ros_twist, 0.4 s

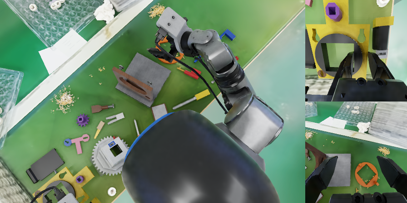R 297 -205 151, 76 22 -62, 27 -96 -1, 82. L 131 305 42, -2 -25 -97, -100 6 1, 28. Camera 91 14 765, 14 -13 -98, -69 -72 0

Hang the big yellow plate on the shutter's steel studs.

right_twist: {linear: {x: -0.004, y: 0.004, z: 0.000}, angular: {x: 0.02, y: 0.00, z: 0.01}}
right_gripper: {position: 0.082}
left_twist: {linear: {x: 0.001, y: -0.001, z: 0.001}, angular: {x: 0.00, y: -0.01, z: 0.00}}
left_gripper: {position: 0.000}
